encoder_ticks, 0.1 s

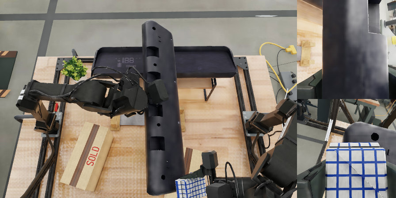R joints 53 103 115 -53 45 15, -276 -83 367, 3 89 -45, 96 10 26, 54. L joints -11 105 116 -54 -32 -98, 1 -19 347, 41 -72 -56, -1 -62 78, 54. Camera -305 13 1015, 41 0 -91, 0 -100 0
2647,3223,3359,1446,2561,2217,54,1924,3238,3366,1431,1682,937,54

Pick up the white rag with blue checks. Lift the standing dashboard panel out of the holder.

2648,3199,3307,1487,2558,2201,40,1924,3232,3366,1436,1680,934,40
